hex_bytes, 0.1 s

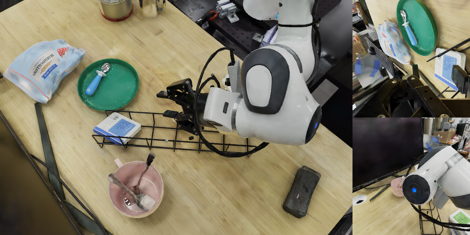R -25 621 353, -76 51 40, 26 80 -53, 49. Camera 757, 0 89 45, 100 0 0

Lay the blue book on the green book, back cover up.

7B58078477C674977772E
